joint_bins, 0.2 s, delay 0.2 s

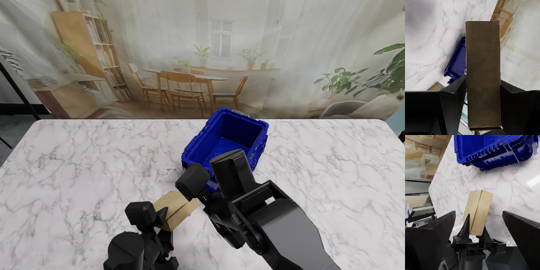R joints 31 82 77 -42 -9 69, 326 0 232, 49 46 -74, -39 -64 -66, 72. L joints -27 64 25 18 -9 -119, 325 82 156, 88 -29 -36, 45 30 84, 28. Camera 87 -10 707, 69 1 -73, 2 -100 0

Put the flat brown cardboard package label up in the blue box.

128 128 127 129 128 128 214 125 133 129 136 123 117 62
